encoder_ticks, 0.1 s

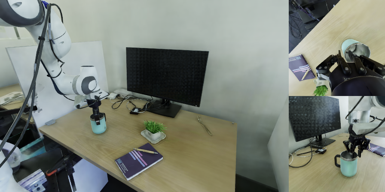R joints 16 19 18 -136 -14 154 60, 413 288 96, 0 0 -100, 29 96 0, 36. Camera 209 -501 600, 53 74 -41, 81 -59 -2
2227,2265,2248,496,1894,3804,2732,36

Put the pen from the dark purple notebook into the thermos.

2204,2204,2274,487,1937,3757,2695,36
